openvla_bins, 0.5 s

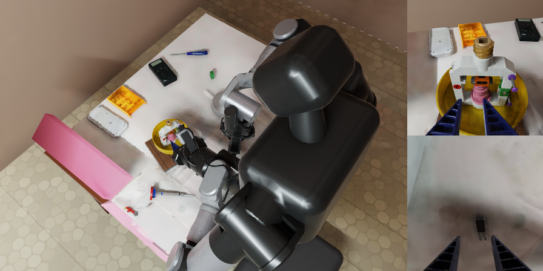R 124 15 1270, 5 46 89, -98 -15 13, 38. L -102 16 1170, -60 -42 68, 76 -57 32, 26. Camera 1153, -1 -50 -86

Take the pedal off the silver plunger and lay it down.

118 114 94 83 164 171 151 119 170 97 112 128 63 64
